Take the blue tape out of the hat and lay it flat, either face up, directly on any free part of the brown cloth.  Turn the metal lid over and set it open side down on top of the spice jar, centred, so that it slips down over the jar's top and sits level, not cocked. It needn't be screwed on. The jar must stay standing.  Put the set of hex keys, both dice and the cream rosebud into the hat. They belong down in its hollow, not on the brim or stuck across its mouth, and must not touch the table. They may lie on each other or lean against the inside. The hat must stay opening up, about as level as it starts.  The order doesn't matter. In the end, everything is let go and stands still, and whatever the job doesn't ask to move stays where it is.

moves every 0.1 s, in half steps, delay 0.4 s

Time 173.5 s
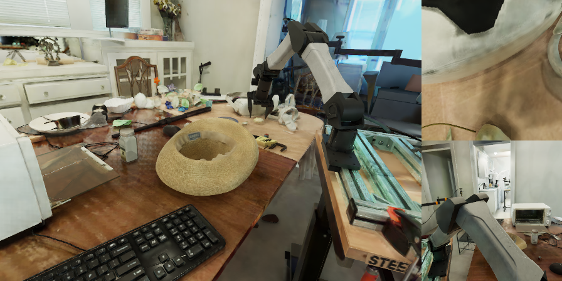C524 R561590525500590544600501498072

R503522494
R503506500
hold
hold
hold
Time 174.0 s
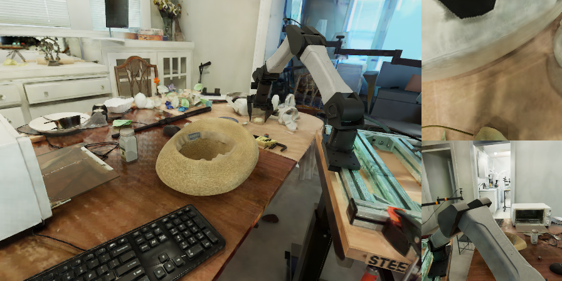C524 R562594524501591542600500498072

R500500500500500500495
R500500500500500500495
R500500500500500500490
R500500500500500500490
R500500500500500500490
R500500500500500500490
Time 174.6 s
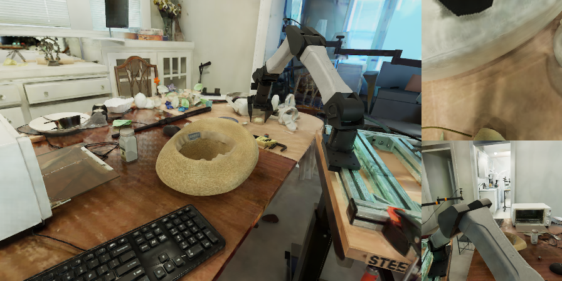C524 R562595524501591542600500498068

R500500500500500500490
R500500500500500500490
R499500499500500500495
R499500499500500500490
R500500500500500500495
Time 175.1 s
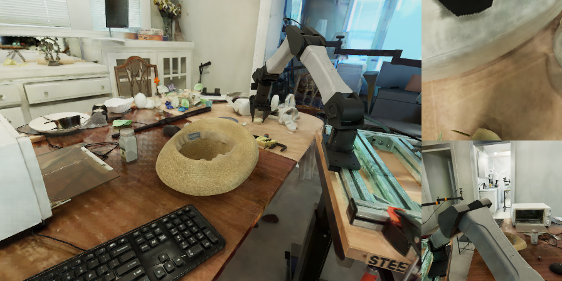C524 R562595524501591542600500498047

R499500499500500500495
R491482492494498500495
R485462484492496500505
R460436466483492501500
R439412454477490501500
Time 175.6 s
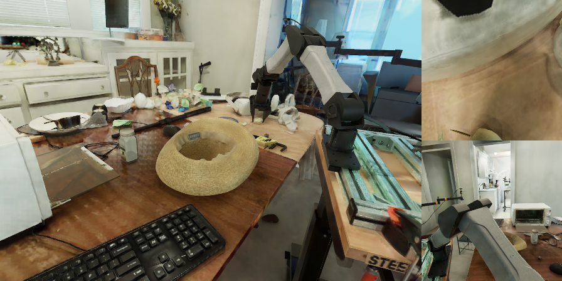C524 R562595524501591542600500498045

R410394447479486505500
R394390444485484508500
R406402440492488509500
R421406444500490511500
R434404448505492513500
